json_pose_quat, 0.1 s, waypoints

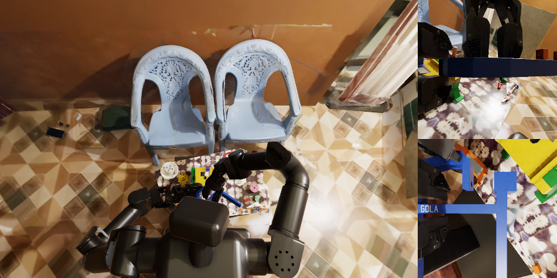R 248 -14 198, -51 25 -82, -55 -83 9, 26. L 304 39 175, 28 -85 -44, -51 25 -82, 24. Camera 35 -27 1405, 43 2 -90, 2 -100 -1
{"right": {"position": [0.248, -0.014, 0.198], "rotation": [0.042, -0.909, 0.290, 0.296], "gripper": 0.026}, "left": {"position": [0.304, 0.039, 0.175], "rotation": [0.025, 0.305, -0.791, 0.530], "gripper": 0.024}}

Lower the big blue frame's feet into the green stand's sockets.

{"right": {"position": [0.249, -0.016, 0.196], "rotation": [0.042, -0.910, 0.291, 0.294], "gripper": 0.028}, "left": {"position": [0.304, 0.037, 0.177], "rotation": [0.026, 0.304, -0.790, 0.532], "gripper": 0.000}}
